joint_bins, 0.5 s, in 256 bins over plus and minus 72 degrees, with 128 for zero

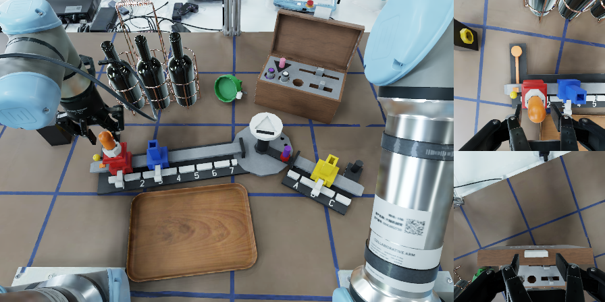R joints 89 -47 39 -83 -90 19, 788 -262 275, 0 0 -100, -34 -94 0, 62. L joints -81 -80 -128 -61 90 1, 389 306 156, 0 0 -100, 17 -99 0, 51. Camera 4 6 702, 54 1 -84, 1 -100 -1

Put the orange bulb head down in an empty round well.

128 128 128 128 128 128 180 128 128 128 128 128 128 0
